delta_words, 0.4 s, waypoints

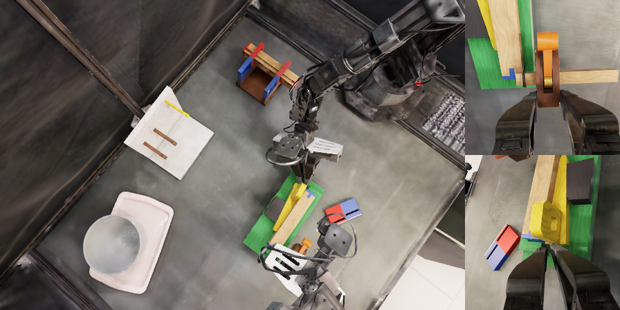R 170 712 67, 6 60 -80, -81 50 32, 0. L 123 671 -123, 2 100 3, 81 0 -59, 24. Camera 766, 0 98 18, 100 0 0

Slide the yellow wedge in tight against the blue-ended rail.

R tipaway 0 L left 8 down 2 away 6 close 24
